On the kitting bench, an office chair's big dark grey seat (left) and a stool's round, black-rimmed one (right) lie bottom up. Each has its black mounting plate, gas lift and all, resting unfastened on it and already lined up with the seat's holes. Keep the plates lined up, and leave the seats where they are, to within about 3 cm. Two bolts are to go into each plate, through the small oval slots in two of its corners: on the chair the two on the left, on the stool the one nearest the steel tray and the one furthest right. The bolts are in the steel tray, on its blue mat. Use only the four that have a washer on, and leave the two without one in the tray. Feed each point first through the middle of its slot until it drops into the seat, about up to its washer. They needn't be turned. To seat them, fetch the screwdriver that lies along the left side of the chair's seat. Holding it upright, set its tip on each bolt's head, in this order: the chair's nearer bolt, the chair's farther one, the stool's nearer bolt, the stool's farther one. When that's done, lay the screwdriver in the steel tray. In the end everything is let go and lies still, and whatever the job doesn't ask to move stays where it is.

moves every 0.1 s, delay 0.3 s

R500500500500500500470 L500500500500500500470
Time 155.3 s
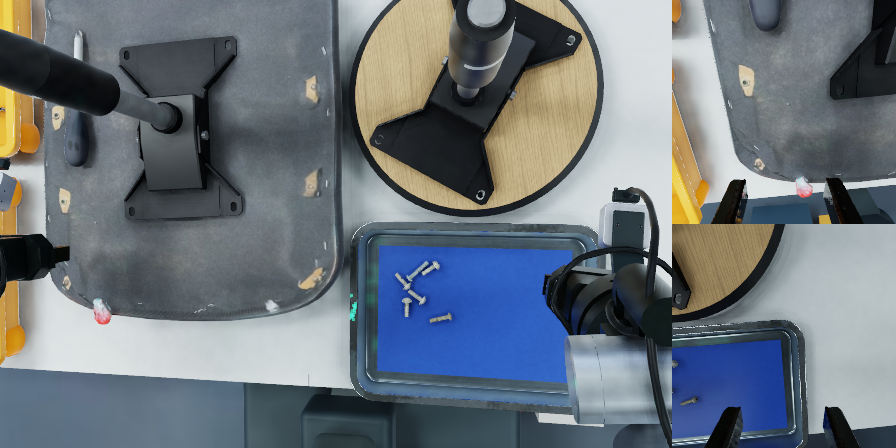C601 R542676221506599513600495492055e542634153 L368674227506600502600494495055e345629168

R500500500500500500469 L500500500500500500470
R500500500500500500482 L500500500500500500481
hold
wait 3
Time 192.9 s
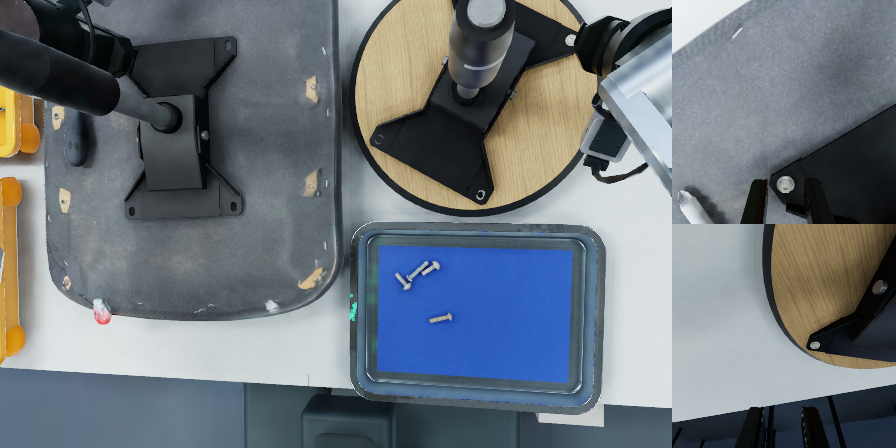C601 R547674284510596526405500532023e556575216 L386697298514598515587496451024e376619226

R497502498e500500500
R490508491498503503500e500502500
R480517480496506506500e500506500
R471526469493508508500e500509500
R463531460491510510500e500512501
R457532452489512511500e500514500
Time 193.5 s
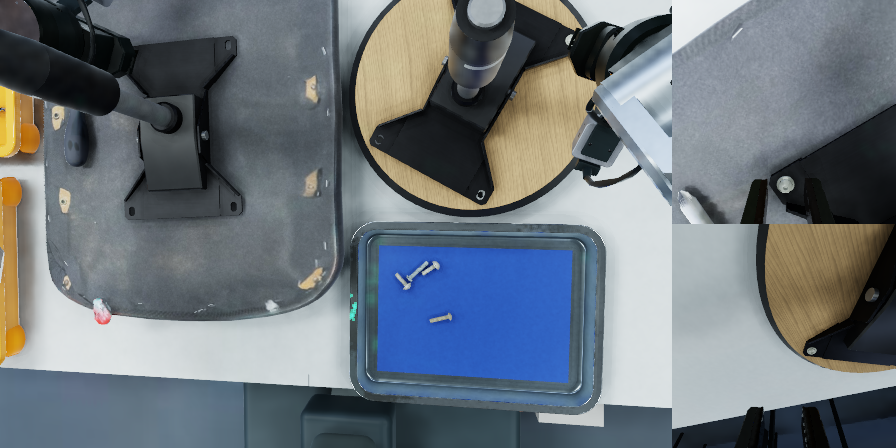C601 R545676282508597525407498536023e556576216 L386697298514598515587496451024e376619226

R454531445487513511500e500515499
R453528441486514511500e500516499
R453524438485515511500e500516498
R455518437485515510500e500515497
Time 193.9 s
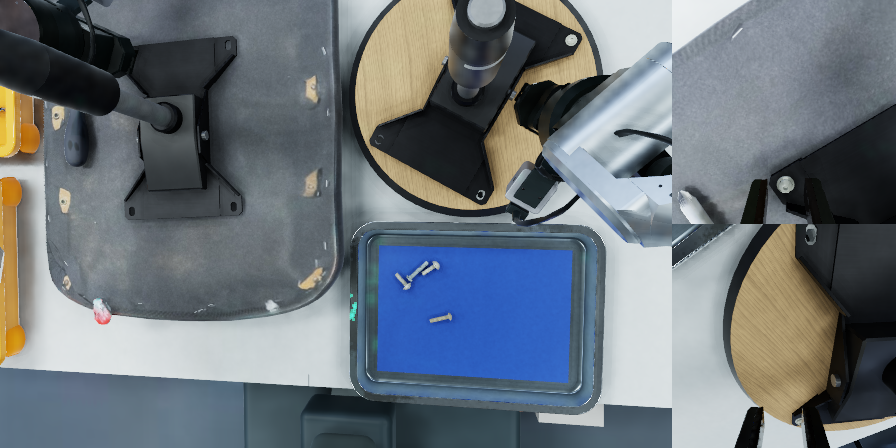C601 R529688264496599511415491552023e556581216 L386697298514598515587496451024e376619226

R458513440485514509500e501514497
R463508447486512507500e500513497
R470504455488511506500e500511497
R478502466491508504500e500508497
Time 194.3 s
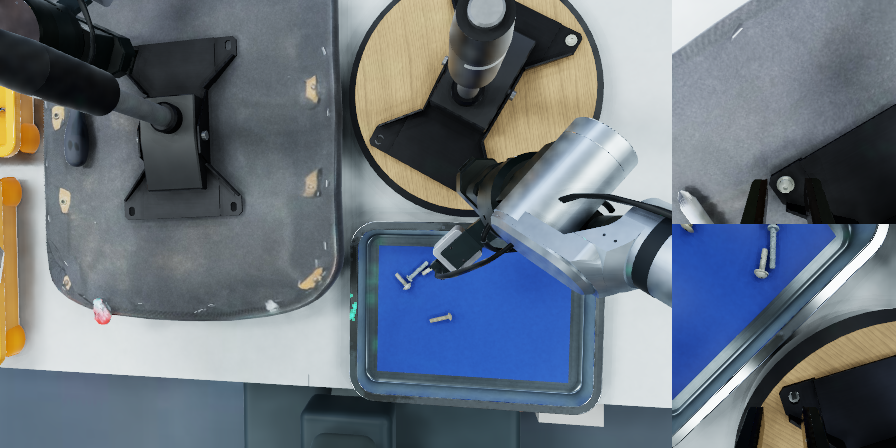C601 R510697240482598493431493572023e556587215 L386697298514598515587496451024e376619226

R487501479494504502500e500506499
R494500491e500503500
R498500498
hold
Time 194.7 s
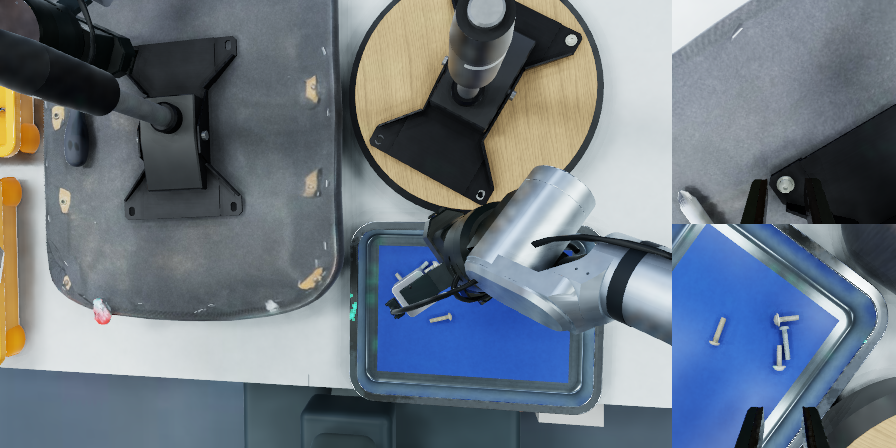C601 R499698223473594481442500581023e556591214 L386697298514598515587496451024e376619226

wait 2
R498515499e495511502
R494541496e486530506
R493547492e483535505
R496526492e491519502
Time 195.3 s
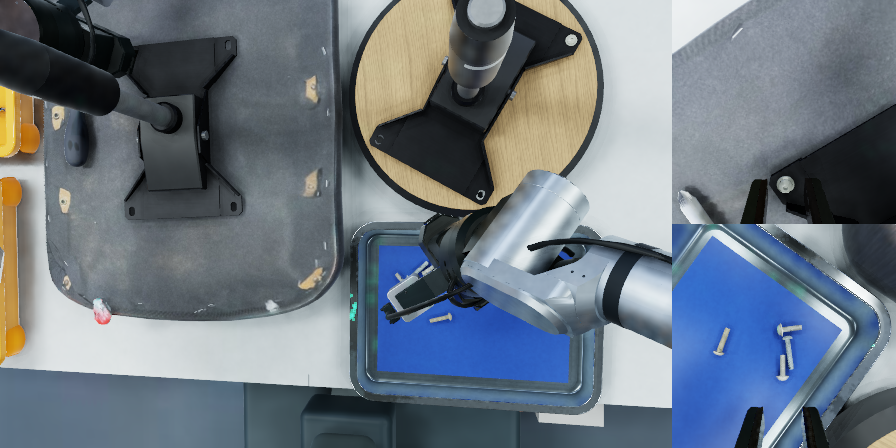C601 R498699222472594480442500581023e556592214 L386697298514598515587496451024e376619226

R499506498
hold
hold
hold
